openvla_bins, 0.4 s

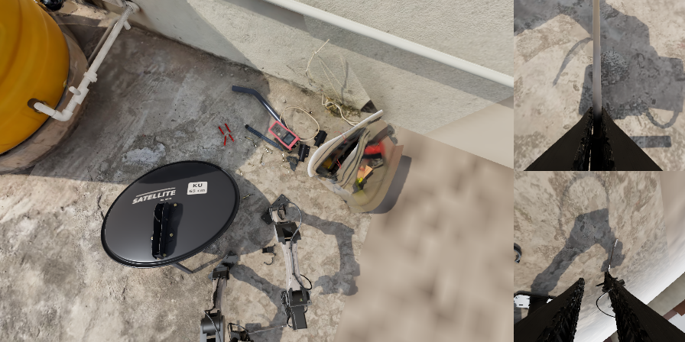R 148 643 987, -6 63 77, 26 76 -60, 40. L -58 893 1136, 56 2 83, 18 97 -15, 12. Camera 1301, 0 -17 -99

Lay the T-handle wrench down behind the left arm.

128 128 128 128 128 128 110 128 129 130 128 128 128 0
